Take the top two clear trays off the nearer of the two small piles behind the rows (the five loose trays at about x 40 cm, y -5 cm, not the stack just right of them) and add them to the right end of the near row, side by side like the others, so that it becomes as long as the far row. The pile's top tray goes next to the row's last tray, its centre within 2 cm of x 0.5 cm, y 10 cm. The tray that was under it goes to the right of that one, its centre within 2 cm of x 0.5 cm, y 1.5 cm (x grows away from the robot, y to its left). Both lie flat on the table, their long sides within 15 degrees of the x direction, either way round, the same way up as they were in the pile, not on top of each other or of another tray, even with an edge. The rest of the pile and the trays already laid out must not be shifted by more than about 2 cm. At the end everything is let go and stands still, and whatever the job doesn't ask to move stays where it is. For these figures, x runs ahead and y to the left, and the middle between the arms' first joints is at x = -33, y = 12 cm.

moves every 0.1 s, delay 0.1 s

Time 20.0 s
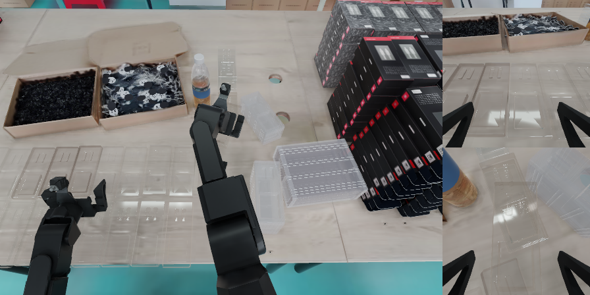C558 R506672380520582554594499466098e519644283 L409673329498536593600501502100e400672209

R499522498
R498522497
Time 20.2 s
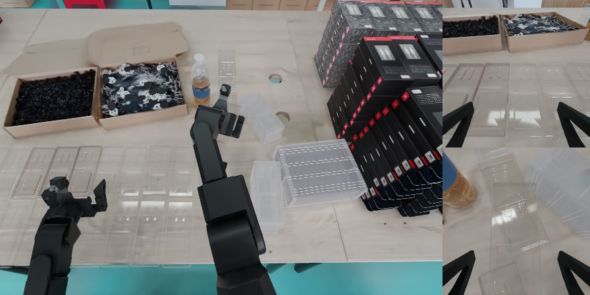C558 R506674381521581555594499466098e519644283 L409673329498536593600501502100e400672209

R498521496e505500499
R498517496e506500500
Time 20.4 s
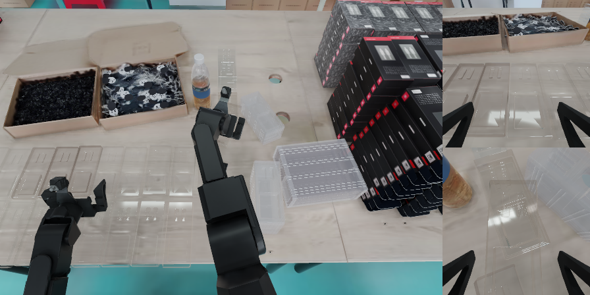C558 R506676381520582554594500466098e519644283 L409673329498536593600501502100e400672209

R501512497499498498500
R504507498
